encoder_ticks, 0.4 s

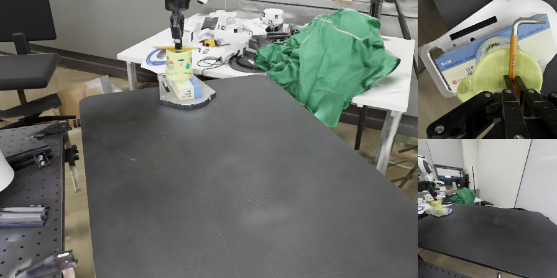R joints 25 35 14 -91 -10 125 -115, 555 413 171, 0 -1 -100, -38 -93 1, 7. Camera 263 -804 585, 26 81 -53, 95 -31 0
2333,2449,2210,1011,1933,3467,738,7

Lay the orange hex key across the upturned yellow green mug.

2330,2448,2212,1006,1936,3476,731,40
